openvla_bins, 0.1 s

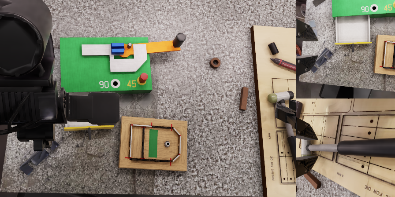R 344 22 918, -26 -27 93, -96 16 -22, 34. L -201 59 721, -17 23 96, 4 97 -23, 30. Camera 866, 18 -23 -96

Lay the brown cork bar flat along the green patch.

128 125 120 128 128 128 84 128 128 128 128 128 128 75
